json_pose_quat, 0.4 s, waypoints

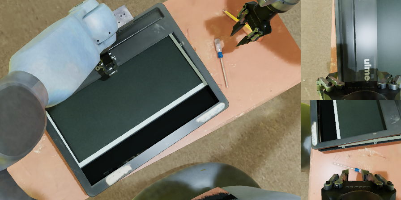R 421 -302 154, 0 35 -94, 100 -1 0, 31. L 546 43 117, 15 2 -99, -98 -14 -15, 92. Camera 175 70 1095, 20 -10 -97, -43 -90 0
{"right": {"position": [0.421, -0.302, 0.154], "rotation": [0.125, -0.699, -0.693, -0.123], "gripper": 0.031}, "left": {"position": [0.546, 0.043, 0.117], "rotation": [0.055, -0.752, 0.655, -0.049], "gripper": 0.092}}

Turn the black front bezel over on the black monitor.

{"right": {"position": [0.420, -0.302, 0.154], "gripper": 0.032}, "left": {"position": [0.553, 0.035, 0.115], "rotation": [0.004, -0.712, 0.702, -0.007], "gripper": 0.052}}
